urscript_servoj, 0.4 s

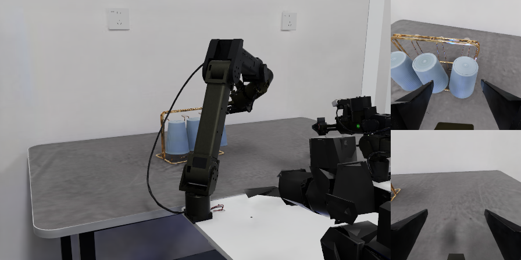R joints 2 1 1 -11 5 3, 239 -313 121, 97 -4 -24, -5 -100 -4, 94. L joints -53 116 101 -49 -52 -58, 397 18 169, 77 27 -58, 31 -95 -2, 82. Camera -806 684 449, 88 -41 -24, -42 -91 0
servoj([0.0413, 0.0185, 0.0170, -0.1885, 0.0837, 0.0574]) # right
rq_move(2) # right
servoj([-0.9172, 2.0240, 1.7596, -0.8471, -0.9098, -1.0040]) # left
rq_move(34) # left

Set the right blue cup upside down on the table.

servoj([-0.9241, 2.1153, 1.8968, -0.9361, -0.9084, -1.0437]) # left
rq_move(37) # left
